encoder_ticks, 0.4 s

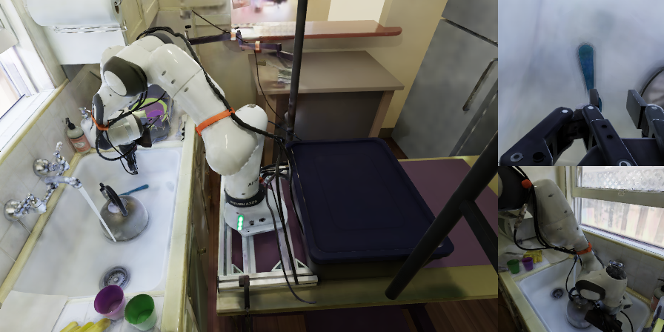R joints -24 45 -10 -110 25 154 -71, 485 -349 -30, 2 4 -100, -28 96 3, 35. Camera 4 626 862, -4 -74 -67, -100 5 0
1770,2560,1929,794,2335,3803,1235,35

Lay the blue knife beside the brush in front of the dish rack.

1787,2676,1934,892,2300,3842,1211,34
